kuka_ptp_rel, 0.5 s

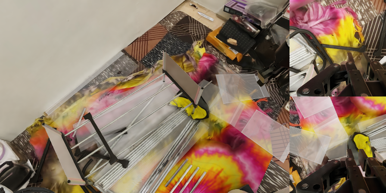R joints 14 -38 -30 -134 -18 100 -8, 346 -467 381, -1 -1 -100, 1 100 -1, 16. L joints -4 -44 9 -157 9 110 11, 300 343 281, -6 3 -100, 22 97 1, 20. Camera 242 11 890, 40 -20 -90, -44 -90 0

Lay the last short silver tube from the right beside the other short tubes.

R: GRIP(15.8)
L: PTP_REL {A1 3.29, A2 2.96, A3 4.06, A4 5.77, A5 1.67, A6 -0.37, A7 0.91}
L: GRIP(19.8)
